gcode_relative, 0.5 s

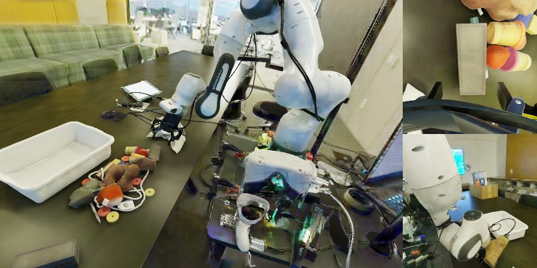R 517 -58 84, 30 23 -93, 88 31 36, 75. Camera 181 650 622, 17 -84 -52, -95 -28 14

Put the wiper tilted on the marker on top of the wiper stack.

G91 G1 X0.2 Y-0.6 Z0.3 A-0.1 B-0.3 C0.2 S75.6
